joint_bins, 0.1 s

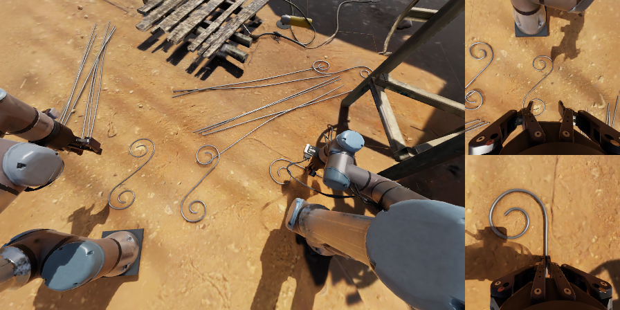R joints 61 -99 152 -143 -90 94, 299 -434 15, -1 0 -100, 84 -54 0, 7. L joints 75 -113 127 -106 -88 -12, 352 473 228, 5 2 -100, 4 100 2, 60. Camera 81 -12 788, 38 -6 -92, -7 -100 3

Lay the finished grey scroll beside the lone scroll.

128 125 127 132 128 128 1 128 128 128 128 128 128 176
